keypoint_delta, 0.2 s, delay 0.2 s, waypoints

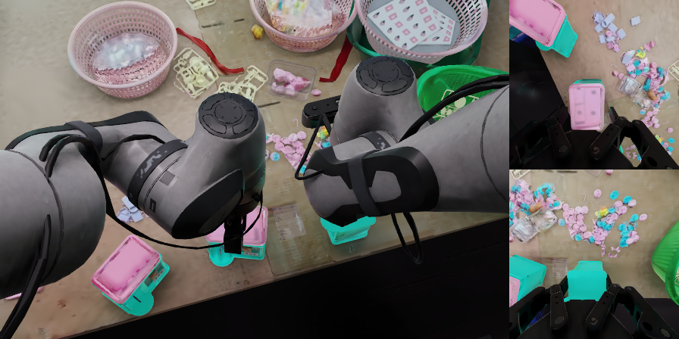R 155 873 375, 0 100 0, 96 0 28, 74. L -28 863 309, 0 100 0, 8 0 100, 88. Camera 955, 0 90 43, 100 0 0

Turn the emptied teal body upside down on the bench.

R499504502539500510463500488 L497499497500500505498501496
